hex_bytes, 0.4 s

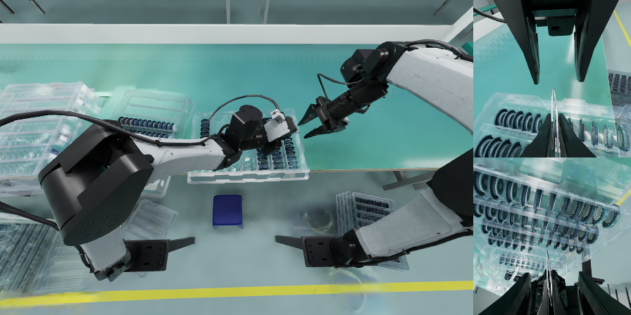R 222 406 289, -52 85 -4, 29 14 -95, 43. L 165 424 280, 90 29 32, 29 16 -94, 6. Camera 550, 1 91 42, 100 -1 0

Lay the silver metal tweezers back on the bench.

7F98008D68008008008CE800800800800800800F3E
